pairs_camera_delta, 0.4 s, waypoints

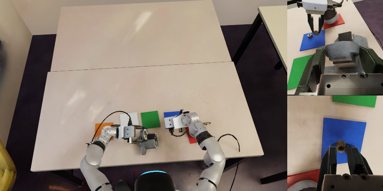R 158 135 1112, -32 18 93, -16 -98 14, 16. L 4 183 1019, 96 7 27, 1 96 -29, 50. Camera 1085, 0 -48 -88

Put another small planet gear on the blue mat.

R: position x=+4 y=+4 z=+12 rotation rx=+0.7 ry=+1.0 rz=-0.3 grip=-15 | L: position x=+1 y=+0 z=+0 rotation rx=+0.1 ry=-0.6 rz=-0.7 grip=-20
